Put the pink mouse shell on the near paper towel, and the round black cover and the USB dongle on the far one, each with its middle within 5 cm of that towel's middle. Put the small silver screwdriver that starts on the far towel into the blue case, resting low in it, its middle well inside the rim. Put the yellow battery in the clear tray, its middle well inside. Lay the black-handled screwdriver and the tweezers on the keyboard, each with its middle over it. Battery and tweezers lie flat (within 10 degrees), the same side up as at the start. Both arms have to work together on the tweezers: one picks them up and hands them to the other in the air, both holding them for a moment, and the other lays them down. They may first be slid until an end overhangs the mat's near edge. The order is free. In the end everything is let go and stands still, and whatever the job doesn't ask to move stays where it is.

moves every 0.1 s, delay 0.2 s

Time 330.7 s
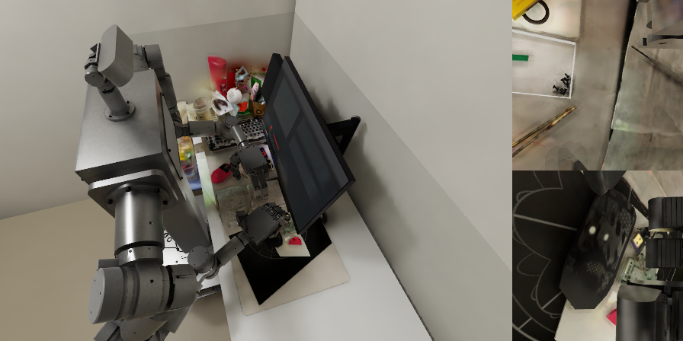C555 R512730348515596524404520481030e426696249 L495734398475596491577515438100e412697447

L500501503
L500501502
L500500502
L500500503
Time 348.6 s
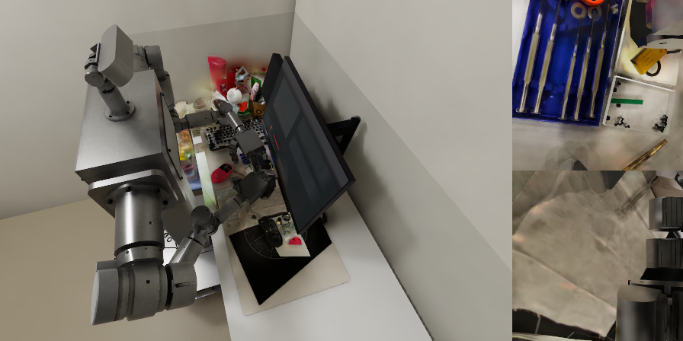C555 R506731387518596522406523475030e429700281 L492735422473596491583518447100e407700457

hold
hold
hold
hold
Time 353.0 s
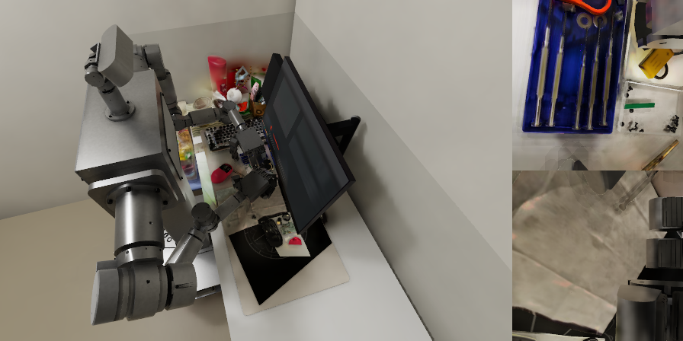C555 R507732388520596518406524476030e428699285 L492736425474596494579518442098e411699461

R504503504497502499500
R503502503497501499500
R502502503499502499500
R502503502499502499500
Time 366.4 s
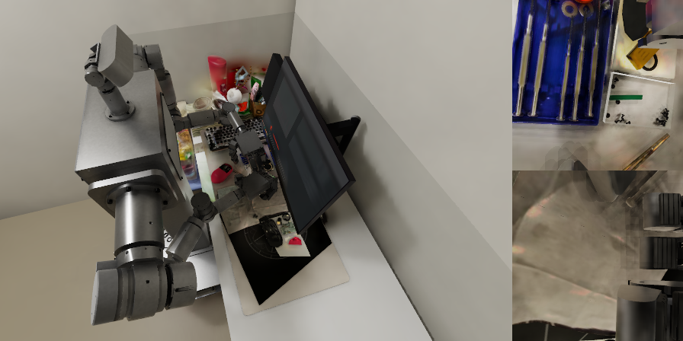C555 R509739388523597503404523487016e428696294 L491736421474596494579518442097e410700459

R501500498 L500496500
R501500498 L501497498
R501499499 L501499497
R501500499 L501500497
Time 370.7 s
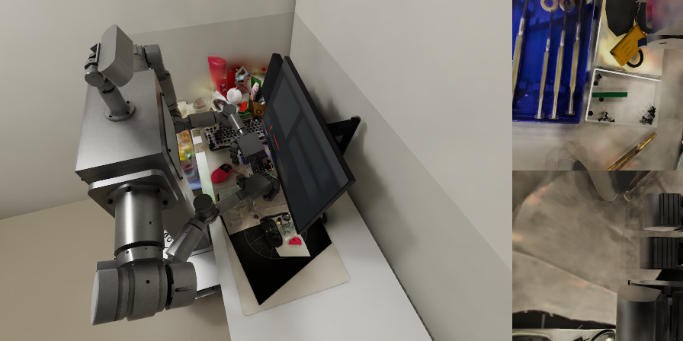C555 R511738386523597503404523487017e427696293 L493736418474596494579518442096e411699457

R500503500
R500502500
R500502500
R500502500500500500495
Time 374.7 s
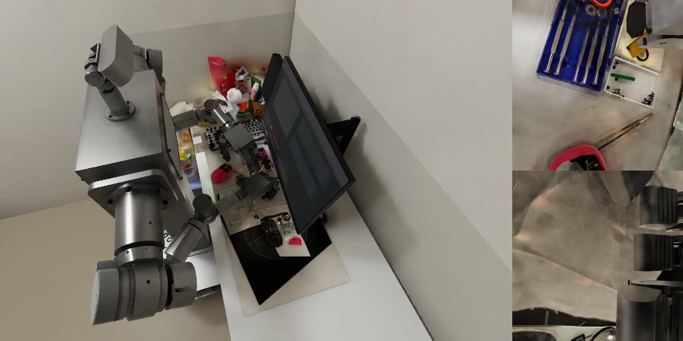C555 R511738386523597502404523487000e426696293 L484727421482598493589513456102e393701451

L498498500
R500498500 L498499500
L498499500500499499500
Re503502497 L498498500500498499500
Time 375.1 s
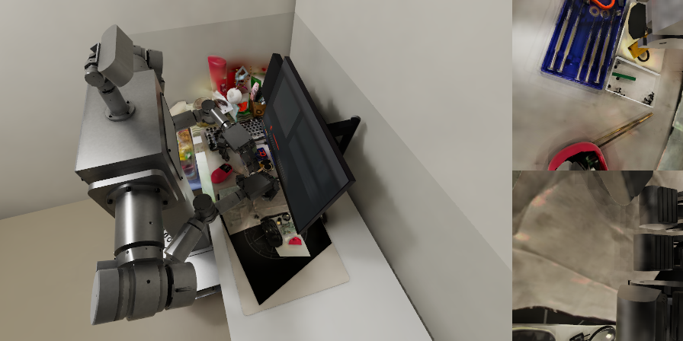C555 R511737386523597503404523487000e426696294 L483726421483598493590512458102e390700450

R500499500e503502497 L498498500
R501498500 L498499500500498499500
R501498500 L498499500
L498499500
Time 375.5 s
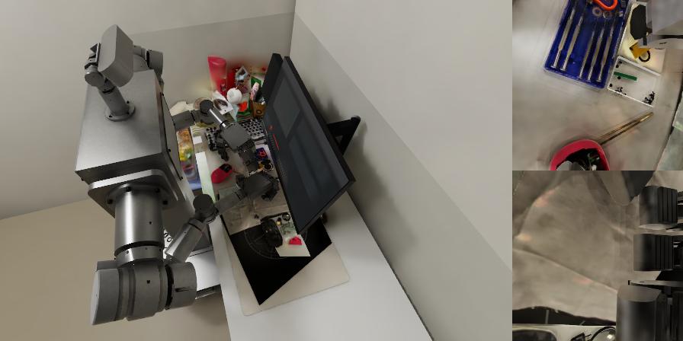C555 R511738386522597502403522487000e426696293 L483726421484598493591512459102e389700449

hold
hold
hold
hold
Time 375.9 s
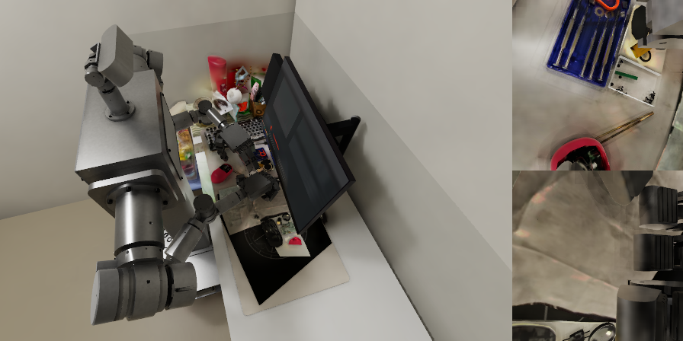C555 R511737385523597502403523487000e426696293 L482725421485599493591511461102e387700448

R499498494506500503512
R498496489511500506512
R498497489509500505505
R499499493506501503513 L495498498
R499499495504500502513 L489496496
R499498494504500502506 L487496495
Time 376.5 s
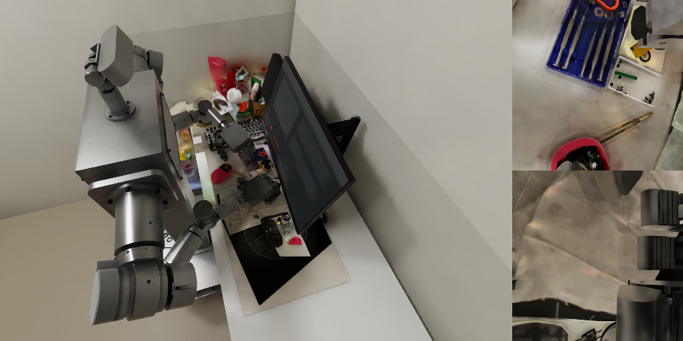C555 R511735382516598515402518490013e426698287 L482725421485599493591511461102e386700448

R499498495505500502500 L488496496
R499499495504500502500 L487496496
R499499495504500502500e497500495 L487496495
R499499495504500502500 L489496495
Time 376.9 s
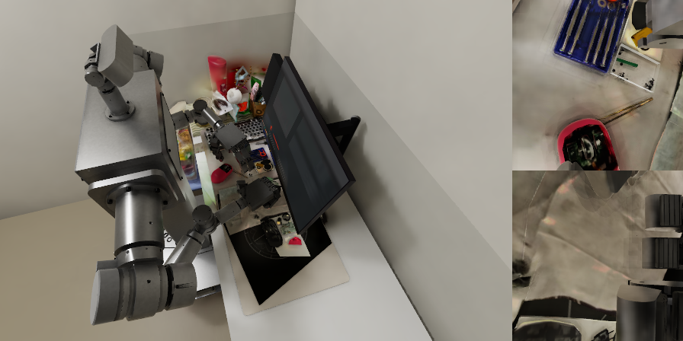C555 R510735380513597521402515491022e426699284 L477723420485599493591511461103e382699447

R499499495504501502513 L489498496501500498507
R499498494505501503513 L487499497501501496508
R499498493505500503505 L486499496500501496500
R499498494506500503500 L486499496500501496500
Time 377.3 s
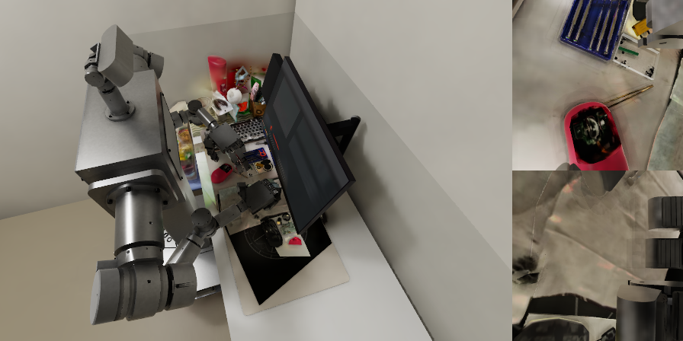C555 R510734379510596527401513492029e426699281 L472722418487599493592510461106e377697445

R499498494505500503500 L486499496500502496500
R500499494504500502500 L488499496500501496500
R500497492506501503517 L494499498
R498497488508501505517e496499488
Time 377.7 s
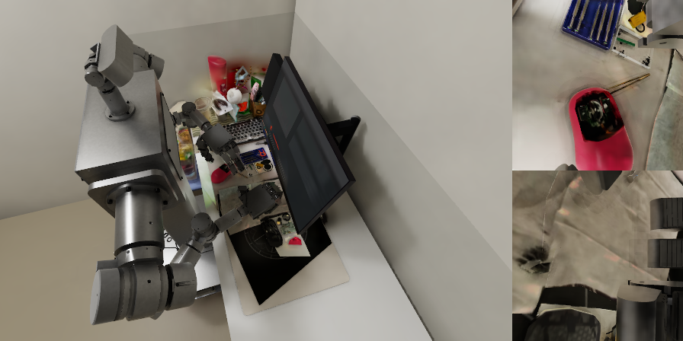C555 R510733376507594535401509494033e426699277 L467721416493600494591503459109e369695444

R499496487509502505507
R500498489505501503500
R500498490503501503526
R500497490503502504526
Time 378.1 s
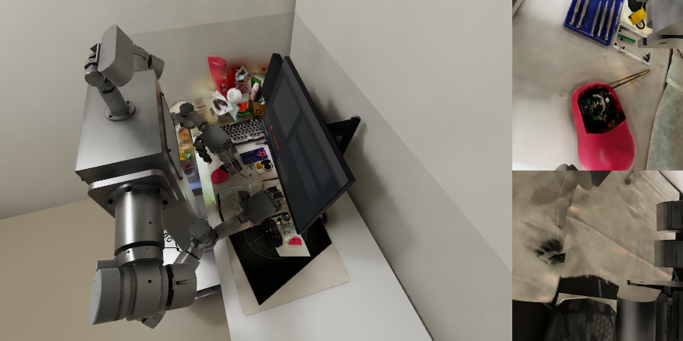C555 R509731371501589546400503496048e426699271 L465721416495600494591502459109e367694443

R500497489503503503511
R500497490502502503500
R500497491502502503500
R500497493502502502500
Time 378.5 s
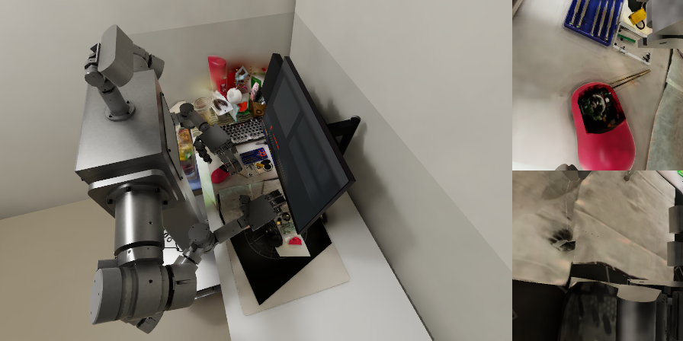C555 R509730367498587550400498499073e423699268 L465721416495600494591502459109e367694443

R500498493502501502500
R500498494502501502500
R500498494501501502500
R501500495501501501513
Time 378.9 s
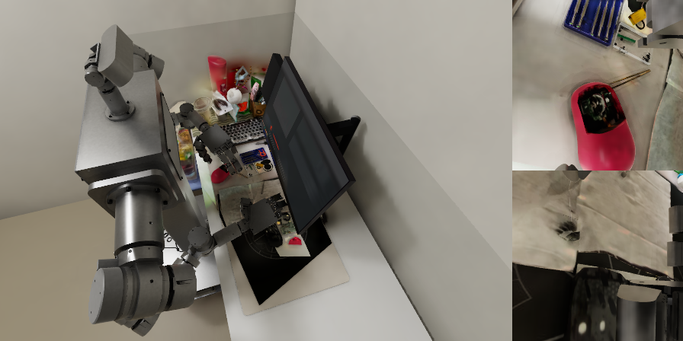C555 R509729364497585552400496502073e421698267 L465721416495600494591502459109e367694443

R503502496501501501513
R503502497500501501506
R502501498
R502501497
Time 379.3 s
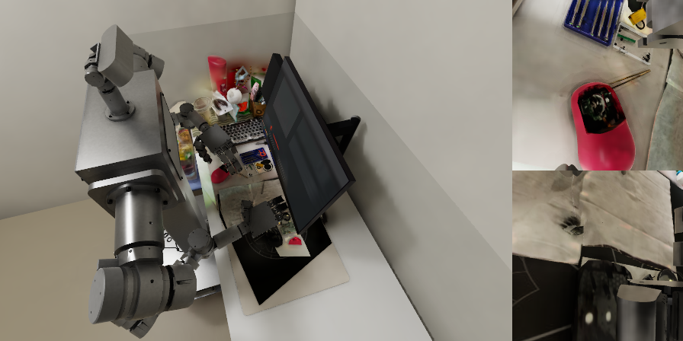C555 R510729362496584554400493503084e420697266 L465721416495600494591502459109e367694443

R502501497
R502501498
R502501499500501501500
R502501499
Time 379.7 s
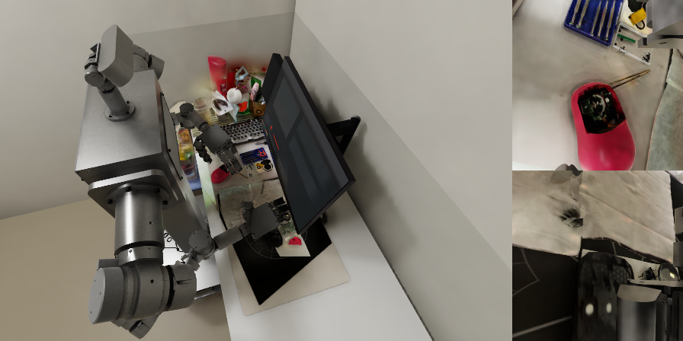C555 R511730360496584554400493504084e420697266 L465721416495600494591502459109e367694443

R501500498
R501500498
R501501498501500501500
R502501498
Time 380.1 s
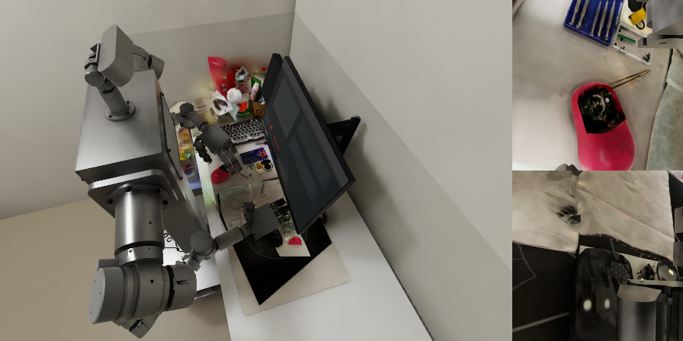C555 R511730360495584554400492504084e420697266 L465721416495600494591502459109e367694443

R502501498
R501501499
R501501499500501500500
R502501498
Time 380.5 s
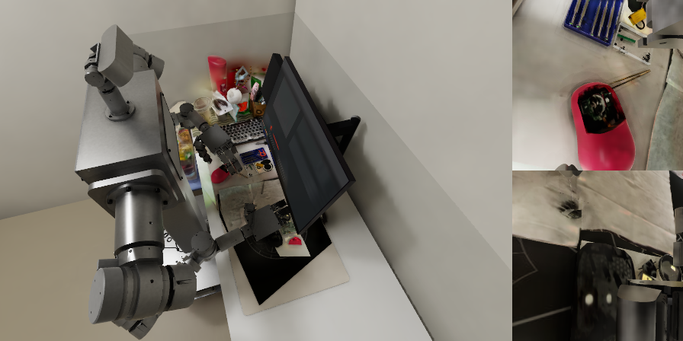C555 R512731359495584555401491504084e421697266 L465721416495600494591502459109e367694443

hold
hold
hold
hold
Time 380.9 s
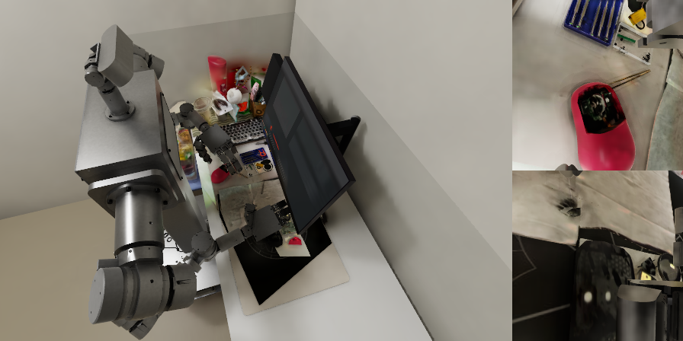C555 R512731359495584555401491505084e421697266 L465721416495600494591502459109e367694443

hold
R500501500 L500506500500501500500
R500502500 L500512500
R500502499 L500514500500502500500
R501502499 L499514500
R501503500 L499514500
R500502500 L499513500499501501500
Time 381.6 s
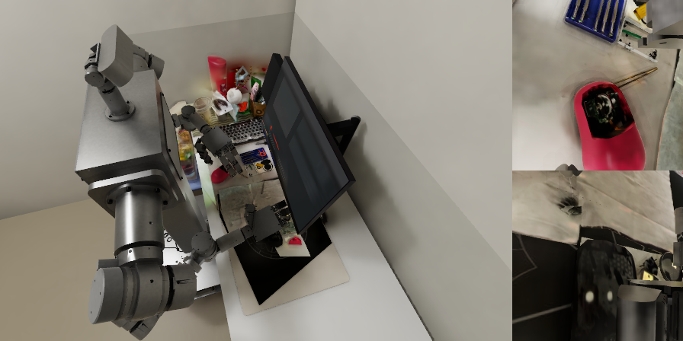C555 R512731358495583555401491505084e421698265 L465726416495600494591502458109e368694444

R500503499 L500513500499501501482
R500504499 L500513500500501500482
R501503500 L500512500500501500507
R501503500 L500510500
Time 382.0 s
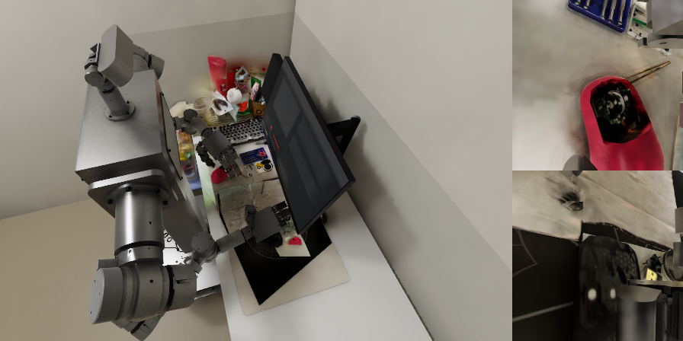C555 R512733358495583555401491505084e422698265 L465732416494600493590502457088e368695445

L500505499500500500479
L500501499500500500479
L500500500500500500509
hold
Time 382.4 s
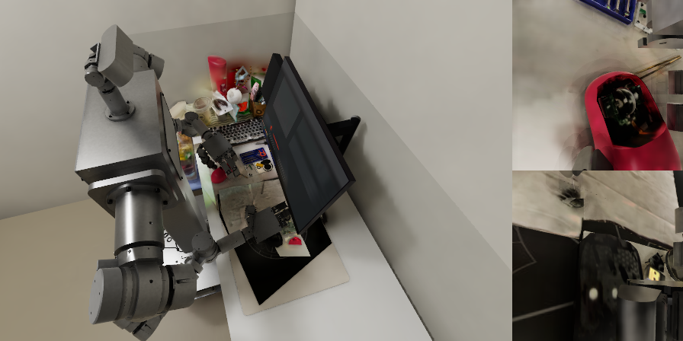C555 R513733358495583555401491505084e423698264 L465735416494600493590502456065e369695445

hold
hold
hold
L500500500500500500478
L500500500500500500478
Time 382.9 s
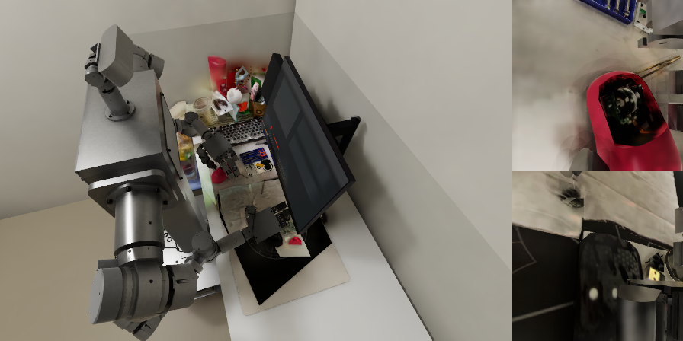C555 R513733358495583555401491505084e423698264 L465735416494600493590502456067e369695445

L500500500500500500507
hold
hold
hold
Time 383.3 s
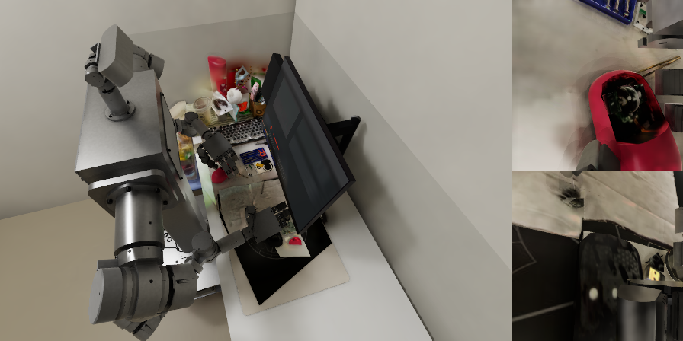C555 R513733358495583555401491505084e423698264 L465735416494600493590502456048e369695445

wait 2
L500496500
L500492500
L500492500
L500493501
L500493500
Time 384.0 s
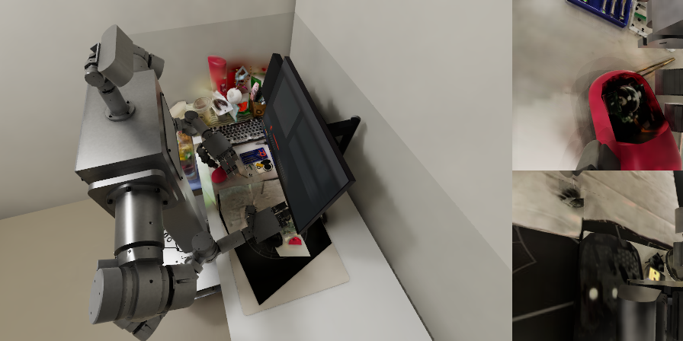C555 R513733358495583555401491505084e423698264 L465733416495600493590502456048e369695445

L500495500
L500496500
L500496500
L500496500
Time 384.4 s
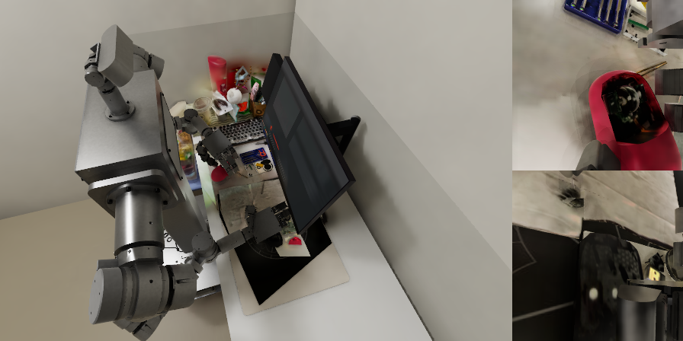C555 R513733358495583555401491505084e423698264 L465730416495600493590501456048e369695445

L500496500
L500496500
L500497500
L499497500
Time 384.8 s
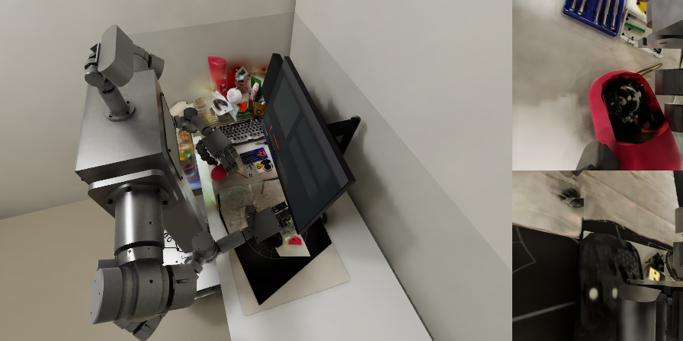C555 R513733358495583555401491505084e423698264 L465728416495600493590501456048e369695445

L499497500
L500498500
L500498500
L500498500
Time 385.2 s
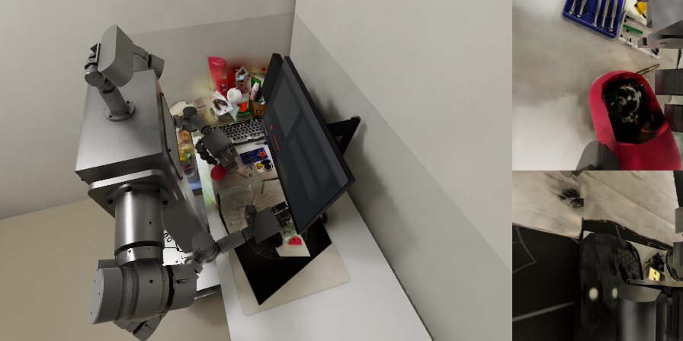C555 R513733358495583555401491505084e423698264 L465727416495600493590502456048e368695445

L500498500
L500497500
L500497500
L500498500
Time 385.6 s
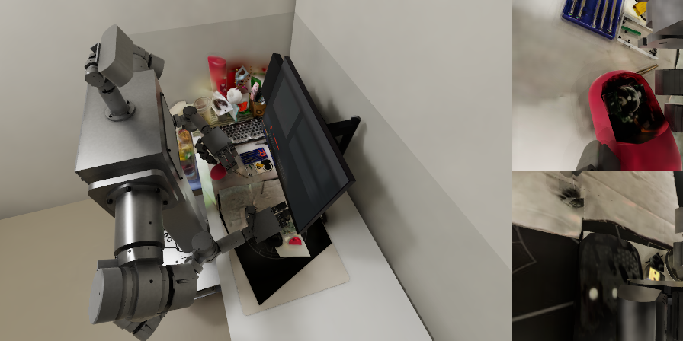C555 R513733358495583555401491505084e423698264 L465726416495600493590502456048e368695445

L500498500
L500498500
L500498500
hold
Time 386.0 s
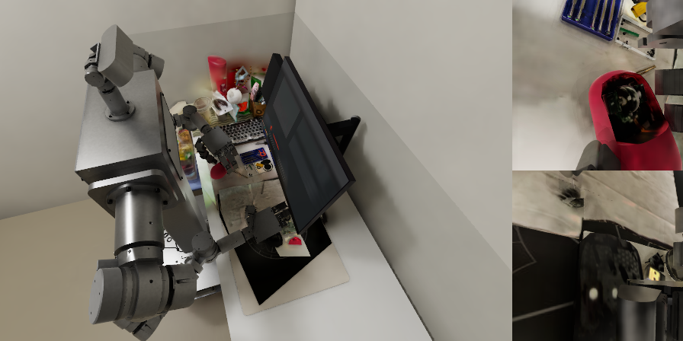C555 R513733358495583555401491505084e423698264 L465725416495600493590502456048e369695445

hold
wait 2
R500501500
R500503500
R499502503
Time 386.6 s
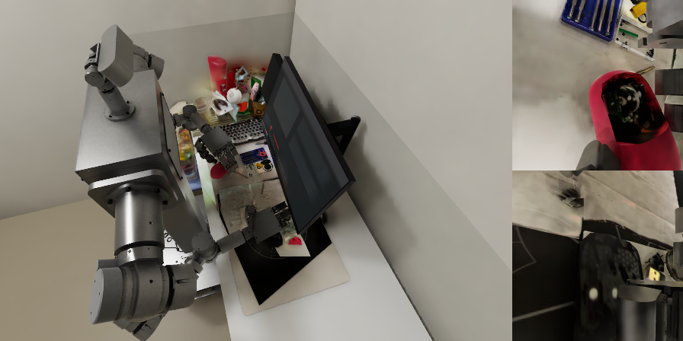C555 R513733358495583555401491505084e423698264 L465725416495600493590502456048e369695445

R498501506
R497500507
R497500506
R498500506
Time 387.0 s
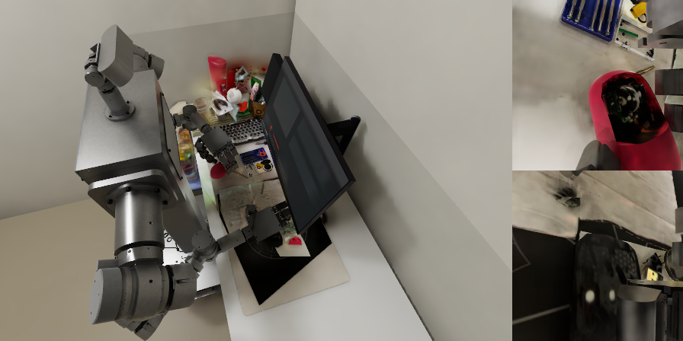C555 R513734359496584555401492506084e424699265 L465725416495600493590502456048e369695445

R498501505
R498501505
R498501505
R498500504
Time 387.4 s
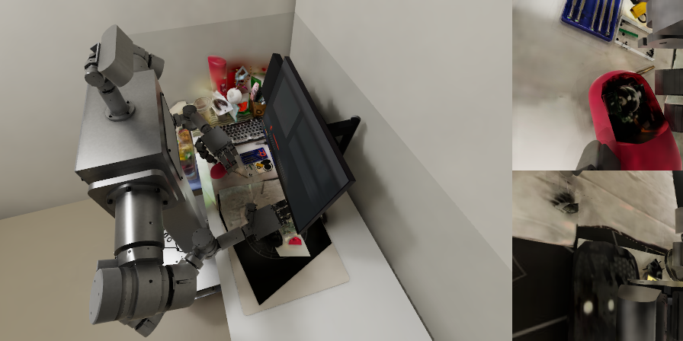C555 R513734361497584554401492506084e424699267 L465725416495600493590502456048e369695445

R498500504
R498501503
R498501502
R499500502
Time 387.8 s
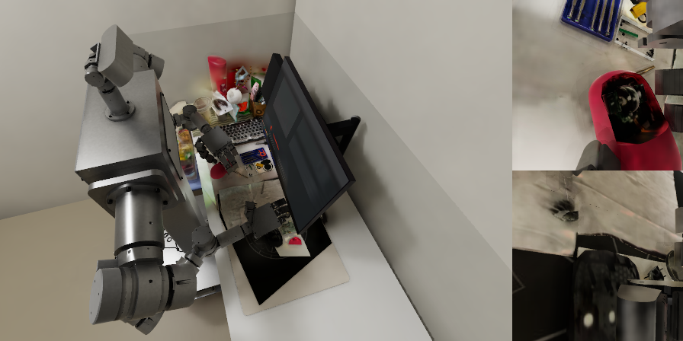C555 R513734362496584555401492506085e424699268 L465725416495600493590502456048e369695445

R499500503
R498501503
R498501503
R499500503
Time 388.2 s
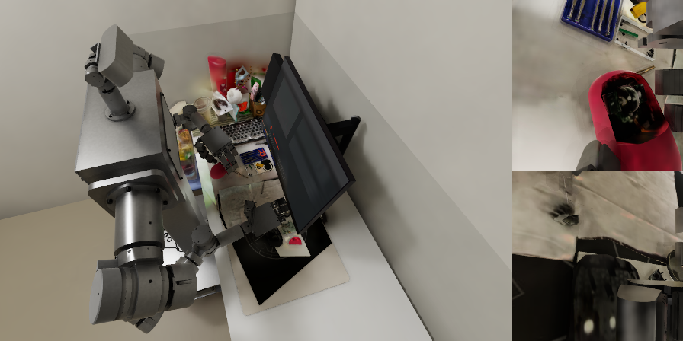C555 R512734363496584554401492506085e424699269 L465725416495600493590502456048e368695445

R499500502
R499500502
R499500503
R499500503
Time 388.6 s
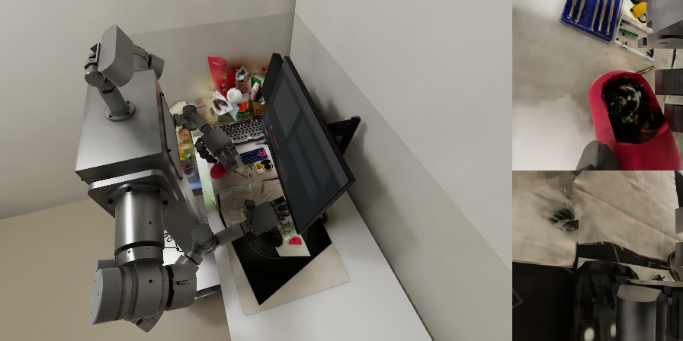C555 R512734364496584554401492506085e423699270 L465725416495600493590502456048e368695445

R499501503
R499501502
hold
hold
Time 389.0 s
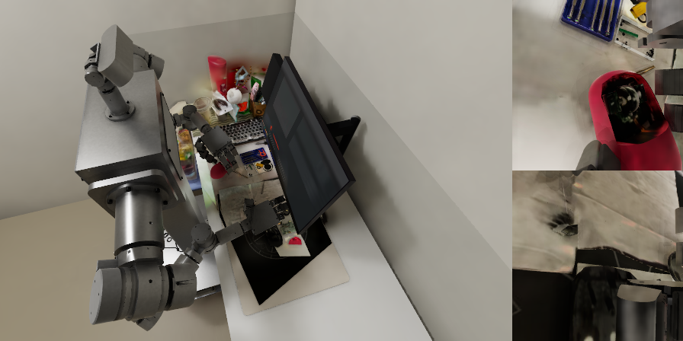C555 R512734365496584554401492506085e424699270 L465725416495600493590502456048e368695445

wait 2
R497500505
R495500511
R496500508
R496500507
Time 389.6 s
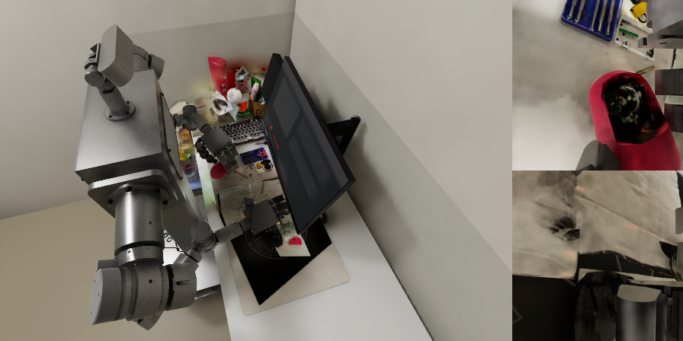C555 R511734367496584554401492506086e424699271 L465725416495600493590502456048e368695445

R494500510
R496500508
R496499508
R494499510
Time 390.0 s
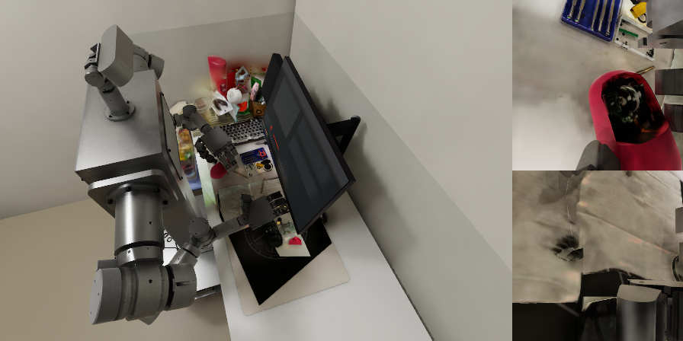C555 R508734371496584554401491506087e423699274 L465725416495600493590502456048e368695445

R496500507
R495500507
R493500510
R495500507
